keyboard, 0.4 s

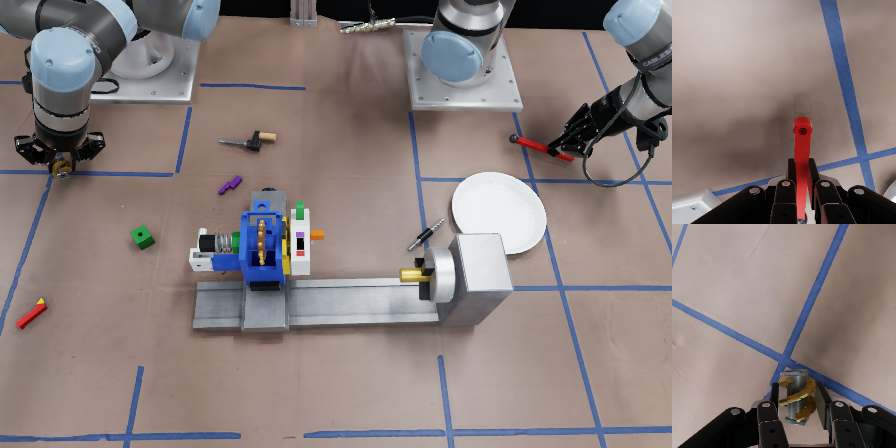R -475 747 534, -42 91 6, 84 36 41, 35. L 495 754 620, -36 93 13, -34 0 -94, 12. Camera 792, 5 87 49, 100 -5 0

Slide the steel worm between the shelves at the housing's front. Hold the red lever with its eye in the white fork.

R> d19 r10 s4 k4 l2 x34 L> a13 r15 s7 q1 x11
